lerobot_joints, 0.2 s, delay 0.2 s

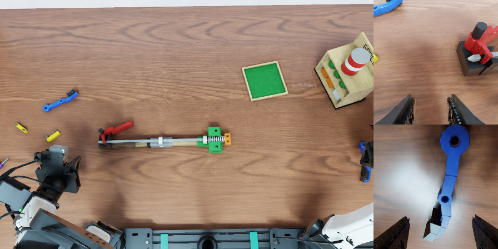R joints -43 105 66 -58 -3 -46, 209 -445 51, -7 11 -99, 3 -99 -11, 54. L joints 60 76 20 -9 50 58, 218 379 66, 81 -13 -58, -15 -99 2, 25. Camera 22 31 905, 33 3 -94, 0 -100 -4
{"right_j1.pos": -42.7, "right_j2.pos": 105.4, "right_j3.pos": 65.8, "right_j4.pos": -58.1, "right_j5.pos": -2.5, "right_j6.pos": -46.1, "right_grip.pos": 57, "left_j1.pos": 60.3, "left_j2.pos": 76.4, "left_j3.pos": 19.6, "left_j4.pos": -9.3, "left_j5.pos": 50.3, "left_j6.pos": 57.6, "left_grip.pos": 27}

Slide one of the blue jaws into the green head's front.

{"right_j1.pos": -42.5, "right_j2.pos": 105.0, "right_j3.pos": 64.4, "right_j4.pos": -55.6, "right_j5.pos": -1.8, "right_j6.pos": -45.8, "right_grip.pos": 58, "left_j1.pos": 60.3, "left_j2.pos": 76.4, "left_j3.pos": 19.6, "left_j4.pos": -9.3, "left_j5.pos": 50.3, "left_j6.pos": 57.6, "left_grip.pos": 27}
